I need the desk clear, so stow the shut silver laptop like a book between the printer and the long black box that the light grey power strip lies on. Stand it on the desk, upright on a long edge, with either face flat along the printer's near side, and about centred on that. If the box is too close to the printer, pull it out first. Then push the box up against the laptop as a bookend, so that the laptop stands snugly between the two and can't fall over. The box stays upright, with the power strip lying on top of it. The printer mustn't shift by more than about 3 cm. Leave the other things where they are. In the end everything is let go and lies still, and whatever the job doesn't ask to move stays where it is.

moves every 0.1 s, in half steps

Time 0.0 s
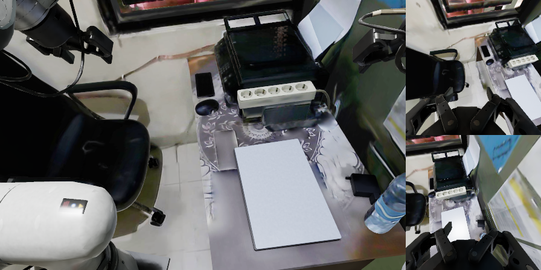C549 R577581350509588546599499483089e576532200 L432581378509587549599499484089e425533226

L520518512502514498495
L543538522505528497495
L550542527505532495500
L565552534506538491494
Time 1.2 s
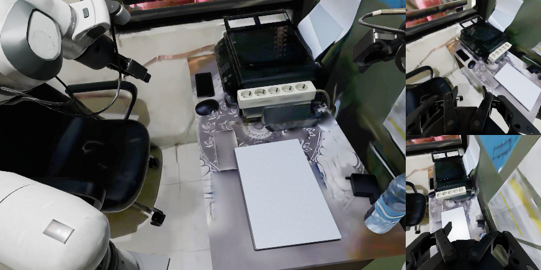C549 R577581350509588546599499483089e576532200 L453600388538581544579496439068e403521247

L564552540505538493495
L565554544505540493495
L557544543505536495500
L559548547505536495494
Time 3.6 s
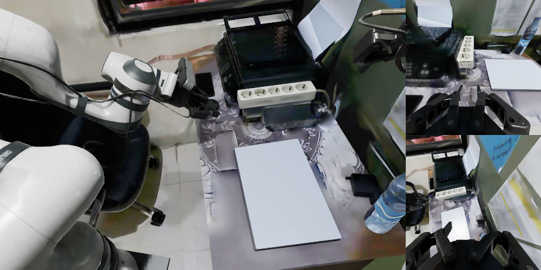C549 R577581350509588546599499483089e576532200 L500652406580560507509499400041e382544339

L559576523505500474500
L553566520504498478500
L555566520504498478500
L553562520504498480500
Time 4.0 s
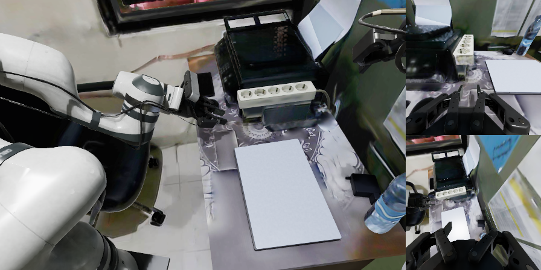C549 R577581350509588546599499483089e576532200 L506661407585552507509499400041e378560346

L551558521505498483500
L545554520504498487500
L537542519504498489500
L533534518503498492500
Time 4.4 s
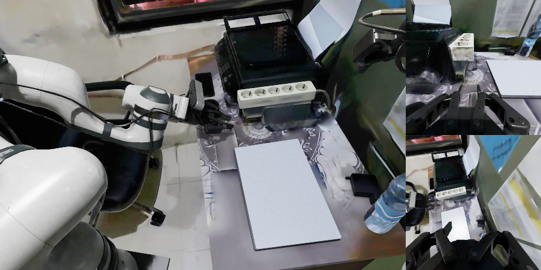C549 R577581350509588546599499483089e576532200 L511668407588547508509499400041e378573350

L529528517
L525526517
L524526514
L522526512
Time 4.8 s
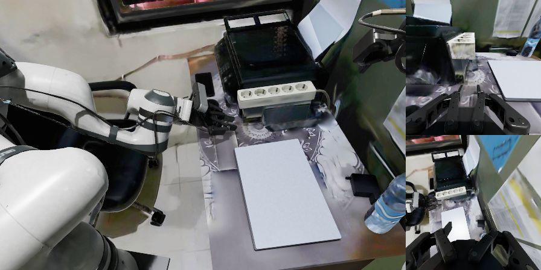C549 R577581350509588546599499483089e576532200 L514670408589545508510499400041e379578351

L520526512
L520524512
L516520511
L512516510
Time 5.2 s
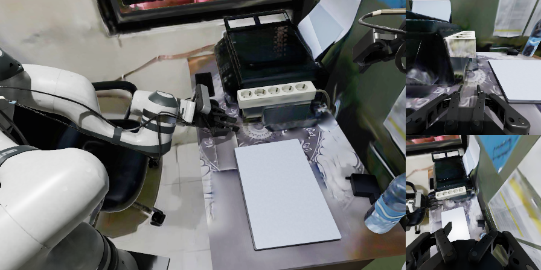C549 R577581350509588546599499483089e576532200 L516672408589545508510499400041e380579353

L508514510
L506512509
L505510507
L505508505
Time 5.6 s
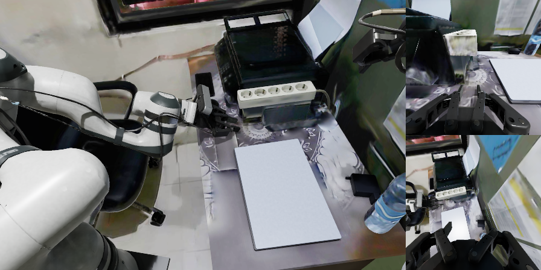C549 R577581350509588546599499483089e576532200 L516673409589545509510500400041e381581353

L504504503
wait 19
L506498501
L511498504
L519498507
L526498511
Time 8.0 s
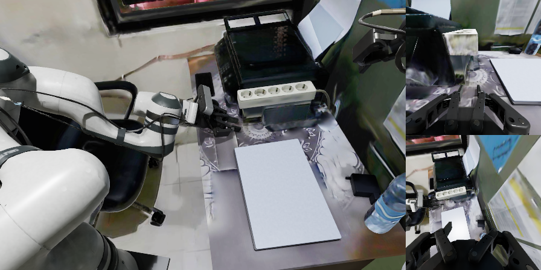C549 R577581350509588546599499483089e576532200 L517674410589545509510500400041e382582354

L532500512
L536500515
L535502508
L534502502
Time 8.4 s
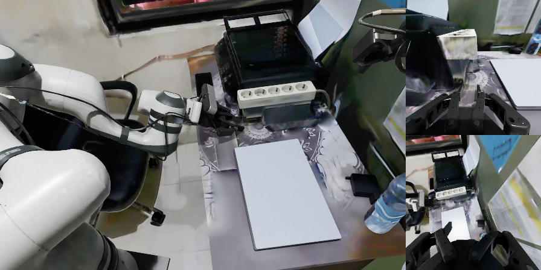C549 R577581350509588546599499483089e576532200 L520673410589546508508502400041e384582356

L533502498
L532502493
L532500490494496497500
L538500482494496497500
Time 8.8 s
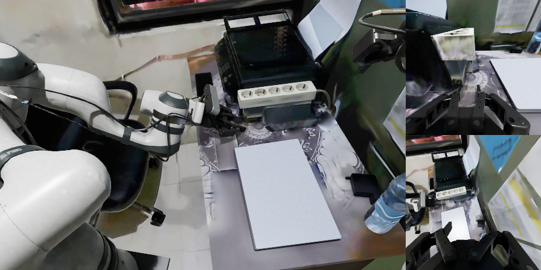C549 R577581350509588546599499483089e576532200 L522674410588547509509502400041e385582356

L542498479494498497500
L545498478495498495500
L542496479495498495500
L539498485495496495500
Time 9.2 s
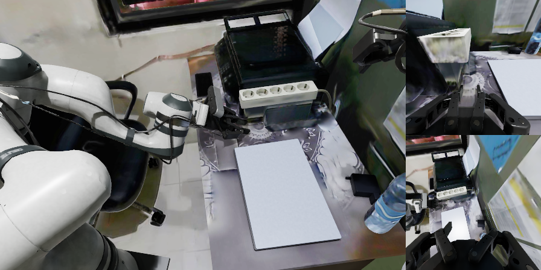C549 R577581350509588546599499483089e576532200 L525674406588547508508502400041e386583357

L533498488494496497500
L526500490494496497500
L521498496496496497500
L516498499496496497500
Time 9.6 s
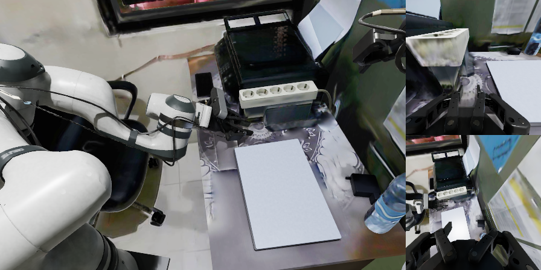C549 R577581350509588546599499483089e576532200 L527674405588546508508502400041e387584358

L514498501496496497500
L514500501496496497500
L514500501496496497500
L514500501496496497500
L510500502
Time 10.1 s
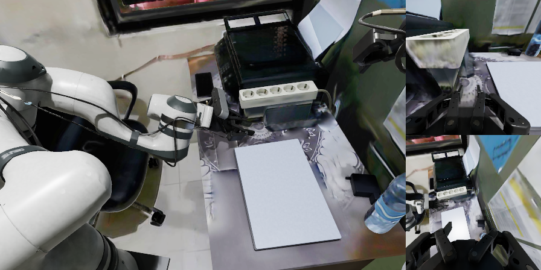C549 R577581350509588546599499483089e576532200 L528674404588546509509501400041e387585358

L506500503
L501500504
L499500506
L499500506
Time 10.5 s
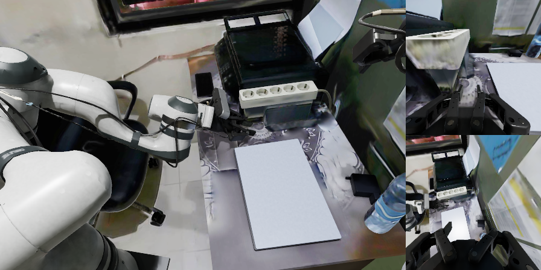C549 R577581350509588546599499483089e576532200 L529674405589545509510500400041e387586358

hold
hold
hold
hold
